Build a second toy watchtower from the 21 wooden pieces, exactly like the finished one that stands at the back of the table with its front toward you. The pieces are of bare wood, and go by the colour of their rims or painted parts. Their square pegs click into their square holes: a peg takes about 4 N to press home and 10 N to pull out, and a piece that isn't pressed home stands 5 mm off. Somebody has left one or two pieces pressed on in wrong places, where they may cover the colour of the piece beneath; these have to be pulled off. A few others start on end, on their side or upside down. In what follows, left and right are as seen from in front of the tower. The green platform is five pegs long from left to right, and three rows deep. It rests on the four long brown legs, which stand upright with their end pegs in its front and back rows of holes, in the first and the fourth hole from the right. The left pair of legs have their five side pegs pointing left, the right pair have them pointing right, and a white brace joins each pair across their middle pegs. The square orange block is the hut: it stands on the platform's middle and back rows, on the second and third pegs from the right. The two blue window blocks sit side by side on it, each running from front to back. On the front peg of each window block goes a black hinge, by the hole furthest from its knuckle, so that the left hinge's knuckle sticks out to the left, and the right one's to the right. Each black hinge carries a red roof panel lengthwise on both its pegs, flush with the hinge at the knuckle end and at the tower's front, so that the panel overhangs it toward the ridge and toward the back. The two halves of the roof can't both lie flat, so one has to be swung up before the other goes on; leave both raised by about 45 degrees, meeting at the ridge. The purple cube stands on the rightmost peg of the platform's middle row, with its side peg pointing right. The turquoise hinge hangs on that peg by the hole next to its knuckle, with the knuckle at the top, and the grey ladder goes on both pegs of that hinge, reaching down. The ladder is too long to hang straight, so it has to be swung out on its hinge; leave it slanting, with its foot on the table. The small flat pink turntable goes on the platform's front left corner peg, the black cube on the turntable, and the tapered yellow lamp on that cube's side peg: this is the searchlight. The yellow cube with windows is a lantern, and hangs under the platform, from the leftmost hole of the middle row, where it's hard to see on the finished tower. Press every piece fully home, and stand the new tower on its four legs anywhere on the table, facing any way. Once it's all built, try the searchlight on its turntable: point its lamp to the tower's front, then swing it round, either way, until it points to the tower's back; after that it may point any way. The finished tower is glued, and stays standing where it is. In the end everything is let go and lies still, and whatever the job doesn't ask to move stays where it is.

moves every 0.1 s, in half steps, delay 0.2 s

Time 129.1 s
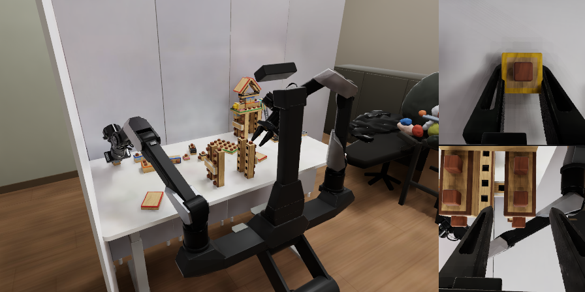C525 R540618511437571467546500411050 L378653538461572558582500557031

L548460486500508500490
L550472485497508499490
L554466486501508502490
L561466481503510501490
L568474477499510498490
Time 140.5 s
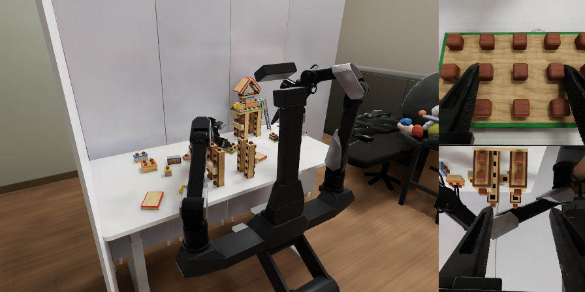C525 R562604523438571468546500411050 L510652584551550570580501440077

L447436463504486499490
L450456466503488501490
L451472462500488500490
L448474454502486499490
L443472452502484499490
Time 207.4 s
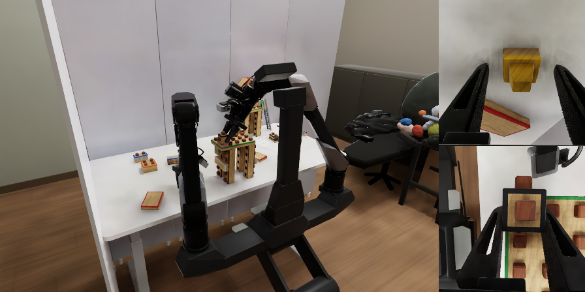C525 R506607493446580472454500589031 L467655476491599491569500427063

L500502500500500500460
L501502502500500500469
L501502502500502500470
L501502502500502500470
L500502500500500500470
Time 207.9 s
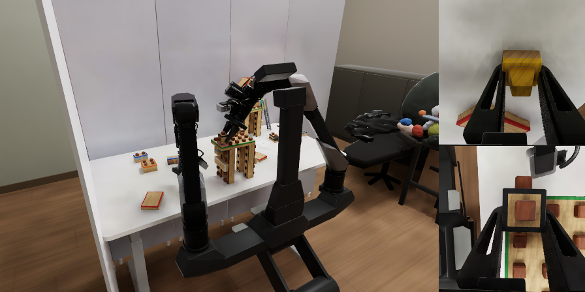C525 R506607493446579472454500589031 L467656476490599491569500427031

L503474503504502494490
L508446506507502489490
L512434511515502482490
L514438516522504478490
L517450511523502473490
L517454511524502471490
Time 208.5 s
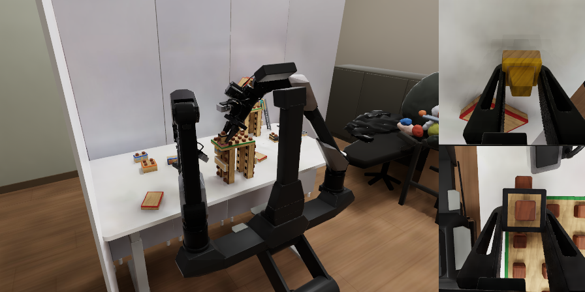C525 R506607493446579472454500589031 L469648477500600496566497425031

L517456511524504471490
L517456511524502471490
L518456511525502468490
L518456509525504468490
L516456509524502471490
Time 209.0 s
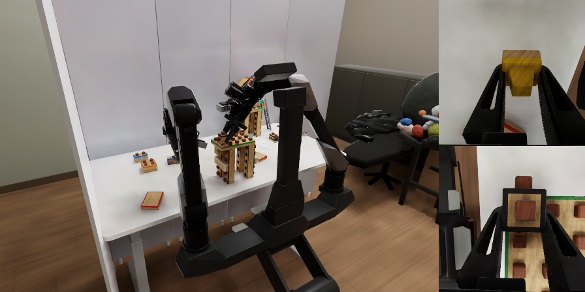C525 R506607493446579472454500589031 L475638479527595514562494422031

L516456509523502469490
L518458511523504469490
L516458509521502469490
L518458509521502469490
L518458509523504469490
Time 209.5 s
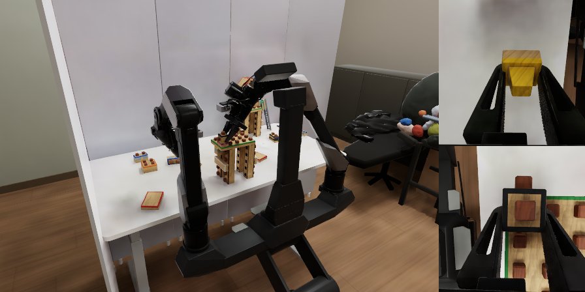C525 R506607493446579472454500589031 L481628482554579530556493417031

L518460509523504469490
L516460509521504468490
L518460509521504468490
L517460511521504468490
L518460509521504468490
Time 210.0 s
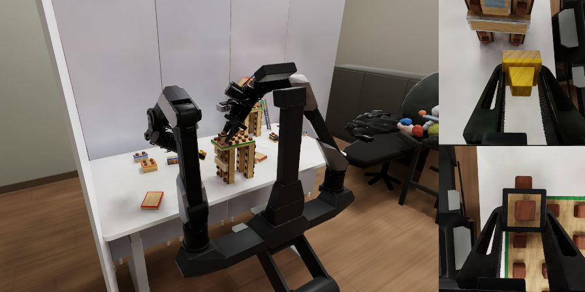C525 R506607493446579472454500589031 L486618484574553541550496414031

L518460509519504468490
L523464511517504471490
L525466512516504471490
L525478511511504482490
L522490507502502489490
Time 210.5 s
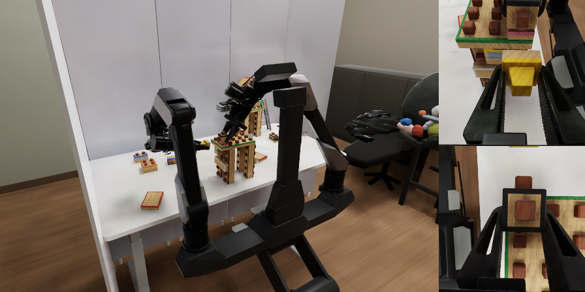C525 R506607493446579472454500589031 L491609486586523545547500412031

L518492504502502495490
L518490502503502497490
L516490503505502496490
L518490502505502496490
L515492501
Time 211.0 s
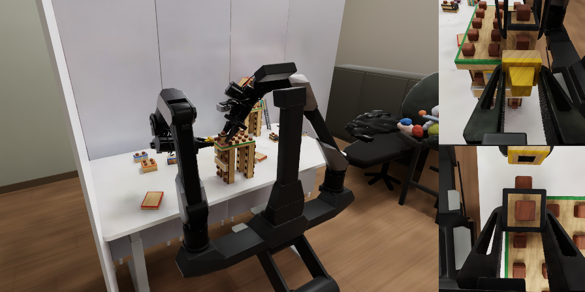C525 R506607493446579472454500589031 L495607488588515545546499411031

L510494499
L506496498
L504496499
L504496499
L503496497
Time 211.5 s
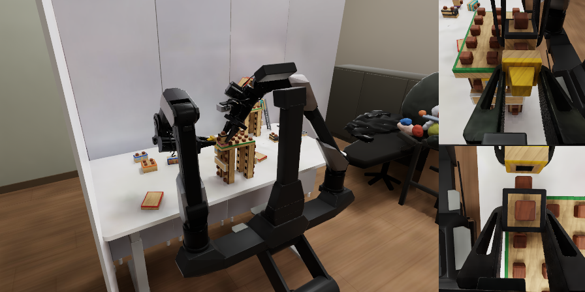C525 R506607493446579472454500589031 L496606489588513545545500411031

L503496497
hold
hold
hold
hold
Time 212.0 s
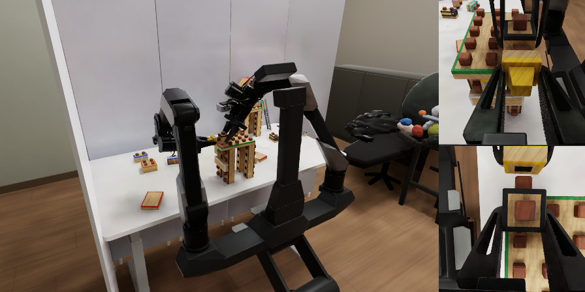C525 R506607493446579472454500589031 L497606489589513545545499411031

L503500501501498502490
L505500502
L509500501504500505490
L510502505
L510502505
L510500503
L505502502
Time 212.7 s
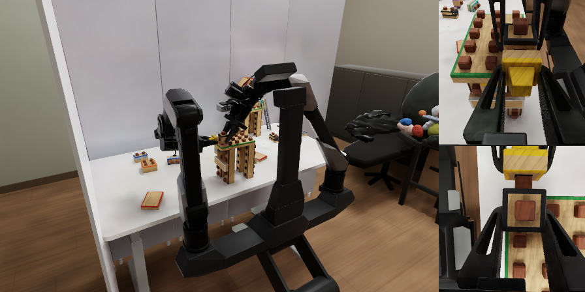C525 R506607493446579472454500589031 L498606490588514545546500411031

hold
hold
hold
R497500499 L503500501500500500490
R494498496499498503490 L505498502
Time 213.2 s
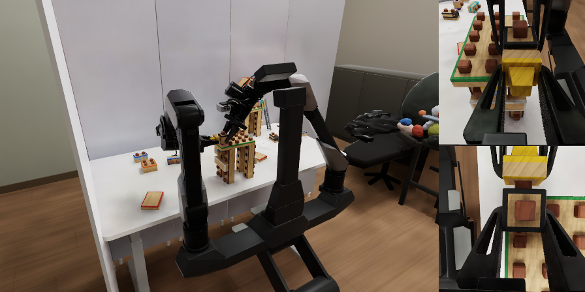C525 R506607493446579472454500589031 L499605490588514545545501411031

R494498494 L507498502
R493498492 L509500501502502499490
R490496491498498505490 L511500501
R487494487498496507490 L513500502
R484492484498496507490 L513498500503504501490
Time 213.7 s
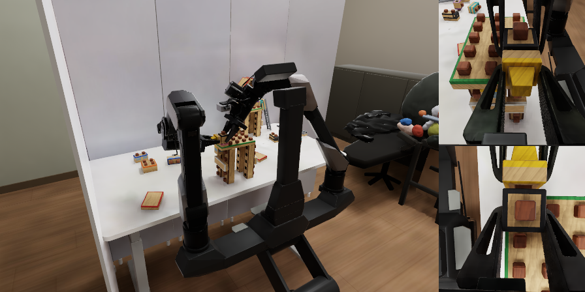C525 R506607493446579472454500589031 L500605491588513545546501411031

R483490482496496508490 L510498499503506501490
R482492485496496508490 L508498499
R481490487497496510490 L506496500
R487494492498498507490 L504498501
R490496497499500504490 L503498501503500501490
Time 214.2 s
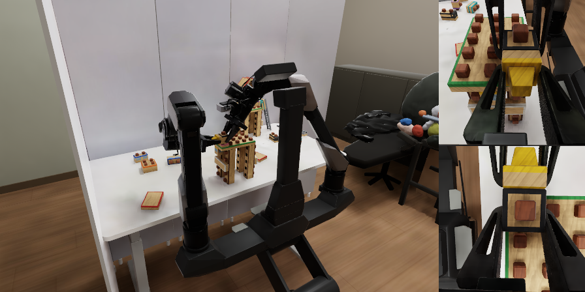C525 R506607493446580472454500589031 L501605490588514545545501411030

R490496497
R493500498499500503490 L500500500
R499502503500500500490 L498502501
R499500504 L497500503
R501502508499502498490 L495498504501498502490
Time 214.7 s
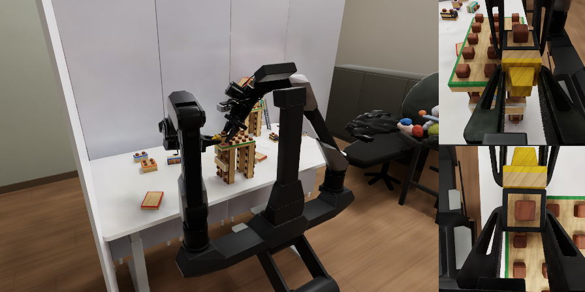C525 R506607493446580472454500589031 L501605490588514545545501411030

R504504511 L493500504
R504504511 L493498504
R503502509 L496498506
R503502509 L496498506
R503502509 L497498503
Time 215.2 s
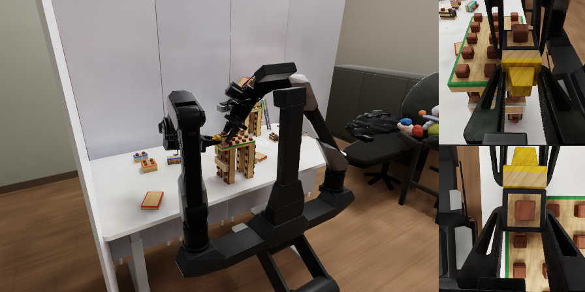C525 R506607493446579472454500589031 L501606490588514545545501411030

R503504509 L497498503
R503504509 L497498503
R503504509 L497500503
R504504507
R504502505
R504502505
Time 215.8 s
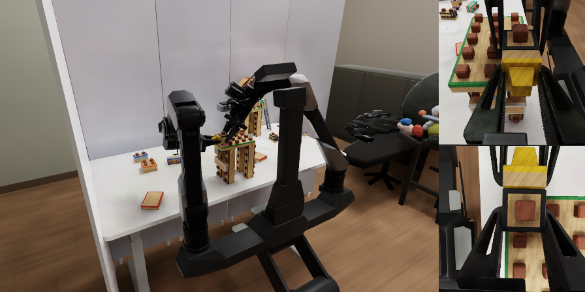C525 R506607493446579472454500589031 L501605491588514545545501411030

R504502505 L502500499
R504504505 L504498499502500499490
R505504502 L503500497502500499522
R506504500 L505502496500502500522
R504504501 L505502496499502498518
R501508497 L503500497
R499508498
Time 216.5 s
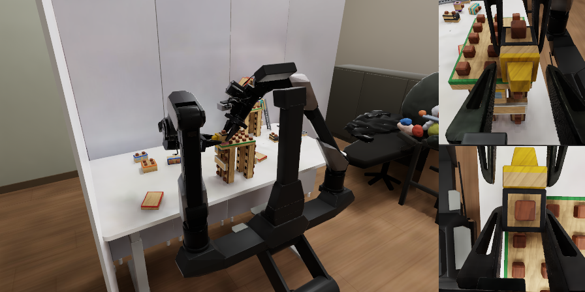C525 R506606494445579472454500589031 L501605491588514545545503411049

R499508498 L503502497
R499508498
R499508498
R499504498
L486488490496496501500
L471476483495492504500
R499502496 L473470490489482506500
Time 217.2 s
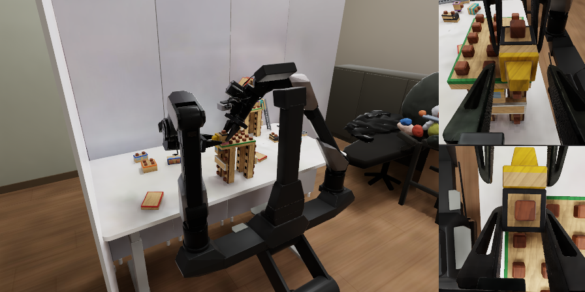C525 R506606494445579472454500589031 L501605490588514545545502411050

R495500491 L487476498486474507500
R496500493501500502521 L504478494494472515500
R496498495501498502521 L512484492493470515500
R499496498501498502518 L512490492490470514500
R499494496 L510492492487472513500
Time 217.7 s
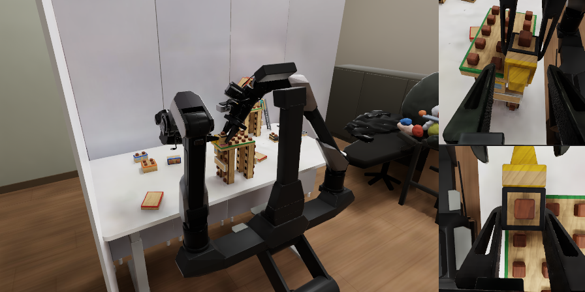C525 R506608493446580472455500589040 L497601489577525559562493422050

R512472504 L502496493487472511500
R525444512499500503500 L494498494487474511500
R519448513 L496496495492484507500
R525454525500508506508 L486496496492482507500
R541460534501514504508 L472502497487474511500
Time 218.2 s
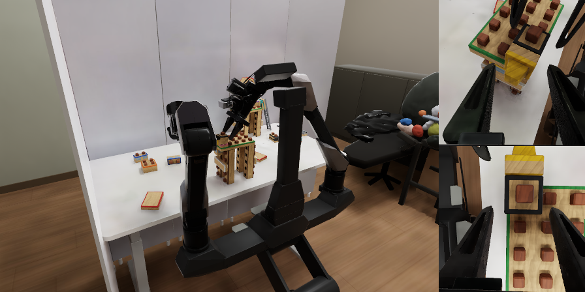C525 R509602495446580473455500589050 L497601487557540572580491441050

R535470528499512503505 L480498496492482507500
R539472535500514506522 L478498497494486506500
R545486546500522506521 L465506495490480508500
R548492547501522504513 L463506496490478508500
R552488548503522508519 L459506497492478507500
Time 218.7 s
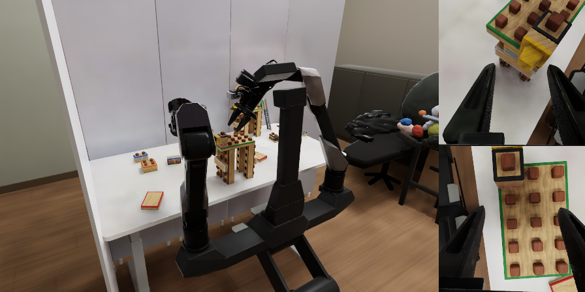C525 R516598502443579479464499593070 L491603486542551575589491456050

R554494551501526510518 L450510496490478508500
R557500555501526508511 L446512495488476508500
R557502555503526509500 L442512497488476508500
R555506555503528509500 L440514497490476508500
R559510554501528508500 L437516496488476508500
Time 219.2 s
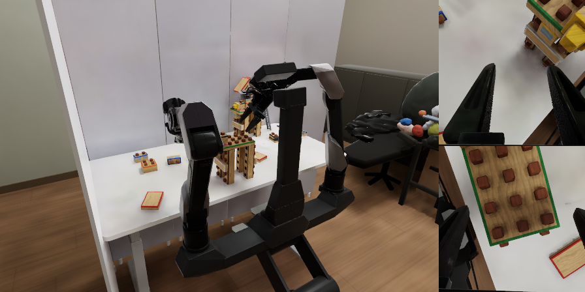C525 R527600514438578493484497599094 L481606485524560576596494474050

R557512555501526508500 L435518495488476508500
R555514555503528508500 L432518494488476508500
R555516557503528508500 L430518494488476508500
R555518555503526508500 L456510496493486504500
R555520557503528508500 L481502500498494501500
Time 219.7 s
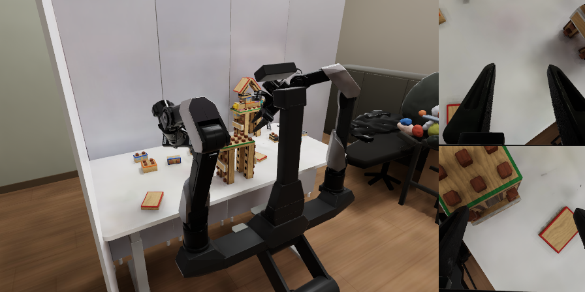C525 R539606526435575509507495600094 L466611483506569572600499493050

R555520555502530506500 L494498500
R555522555502528506500 L496496501
R555522555503528508500 L498496501
R555524557502528506500 L498496501
R536512536501518504500
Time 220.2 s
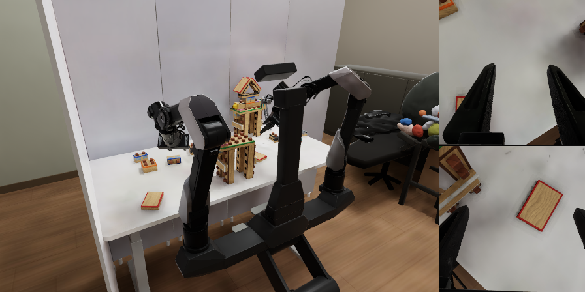C525 R551612539436573525529494595094 L462612483502571571600499498050

R534512537504518505500
R541518545504522505500
R554528551501528504500
R536516536501520504500
R536516536501518504500
